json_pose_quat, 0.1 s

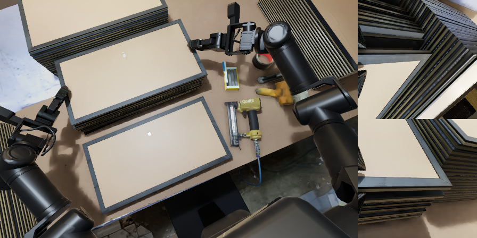R 669 -221 149, 62 53 -59, -2 -73 -68, 30. L 711 347 146, 80 -48 -37, -8 -69 72, 29. Camera 246 45 803, 22 -11 -97, -43 -90 0
{"right": {"position": [0.669, -0.221, 0.149], "rotation": [0.343, -0.881, 0.130, -0.299], "gripper": 0.030}, "left": {"position": [0.711, 0.347, 0.146], "rotation": [0.368, 0.814, 0.144, 0.425], "gripper": 0.029}}

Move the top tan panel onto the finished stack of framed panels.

{"right": {"position": [0.675, -0.224, 0.146], "rotation": [0.341, -0.881, 0.133, -0.300], "gripper": 0.000}, "left": {"position": [0.716, 0.342, 0.145], "rotation": [0.372, 0.814, 0.143, 0.424], "gripper": 0.000}}
